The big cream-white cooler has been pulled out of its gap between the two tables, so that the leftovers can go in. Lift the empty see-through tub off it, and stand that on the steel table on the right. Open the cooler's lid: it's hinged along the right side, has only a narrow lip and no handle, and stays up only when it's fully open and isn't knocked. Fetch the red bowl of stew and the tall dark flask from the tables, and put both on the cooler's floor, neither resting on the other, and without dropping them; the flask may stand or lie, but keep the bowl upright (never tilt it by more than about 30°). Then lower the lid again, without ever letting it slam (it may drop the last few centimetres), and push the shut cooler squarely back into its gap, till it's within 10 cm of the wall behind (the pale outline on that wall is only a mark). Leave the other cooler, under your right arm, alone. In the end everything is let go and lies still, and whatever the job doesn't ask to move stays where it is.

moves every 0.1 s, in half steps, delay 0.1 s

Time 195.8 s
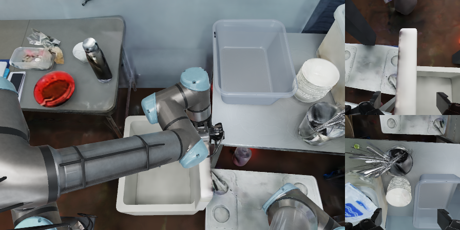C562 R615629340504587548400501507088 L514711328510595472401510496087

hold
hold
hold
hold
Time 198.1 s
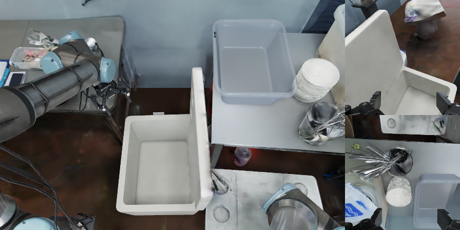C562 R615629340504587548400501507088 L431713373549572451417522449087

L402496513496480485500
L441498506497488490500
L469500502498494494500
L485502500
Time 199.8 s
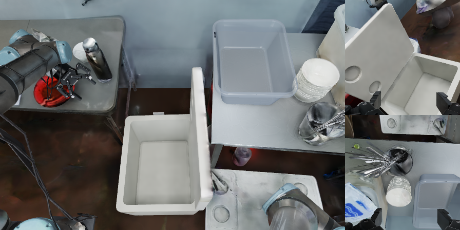C562 R615629340504587548400501507088 L396716398566568468427547450087

L314530614541500484500
L274538612550500486500
L242546602555500487500
L289538577545500492500
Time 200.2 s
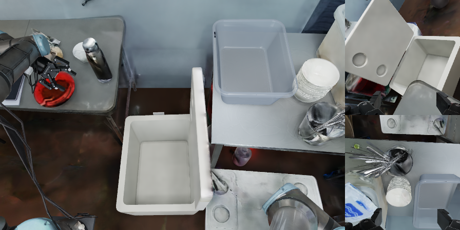C562 R615629340504587548400501507088 L371720413571568482431561461087

L260544568550502492500
L247550551551502496500
L298540535541502497500
L287542524541502499500
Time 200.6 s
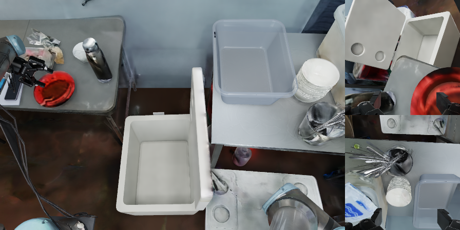C562 R615629340504587548400501507088 L342725421573568495433570475087

L297542510540502501500
L312540502538500502500
L346532499530500502500
L396522498521500500500
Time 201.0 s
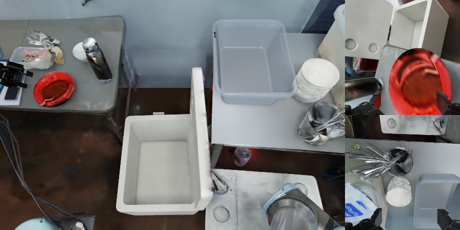C562 R615629340504587548400501507088 L319730422573568506433573487087

L439514498513500501500
L468508498506500500500
L485504500
L494502500
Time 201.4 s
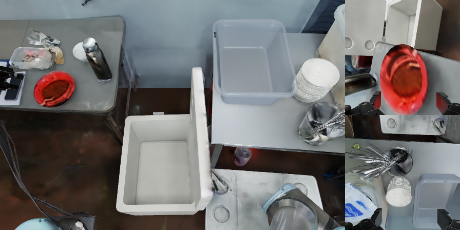C562 R615629340504587548400501507088 L311732422573568510433573491087

hold
hold
hold
hold
L504510501500500500460
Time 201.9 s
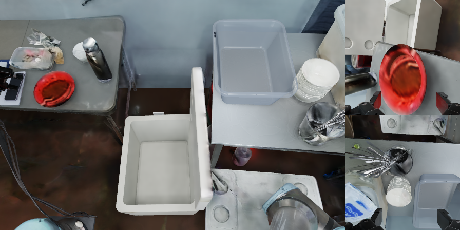C562 R615629340504587548400501507088 L311732422573568510433573491087

L508522500500500500460
L511534501500500500460
L515542500
L515540500498500501463
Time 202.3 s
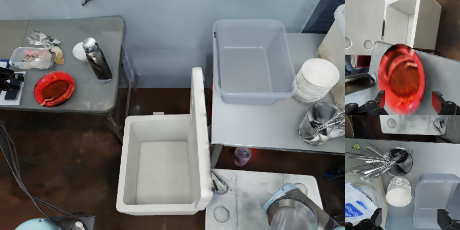C562 R615629340504587548400501507088 L311734422573568510433573491061

L515542500498500501478
L516544500498500501492
L516546500500502500492
L516548500
